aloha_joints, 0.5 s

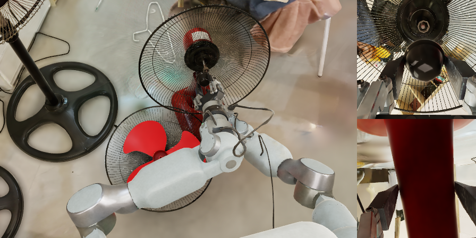R joints -22 76 -38 30 -123 -17 0, 745 -140 130, 90 27 -35, -29 96 0, 68. L joints 7 -76 45 -101 93 30 78, 606 -98 488, 93 -12 -36, -18 70 -69, 46. Camera 81 118 1433, 40 -10 -91, -25 -97 0
[0.128, -1.334, 0.789, -1.762, 1.617, 0.522, 1.355, 0.46, -0.385, 1.318, -0.670, 0.516, -2.141, -0.305, -0.006, 0.67]

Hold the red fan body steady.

[0.197, -1.412, 0.751, -1.617, 1.650, 0.492, 1.249, 0.01, -0.386, 1.318, -0.670, 0.516, -2.141, -0.305, -0.006, 0.26]
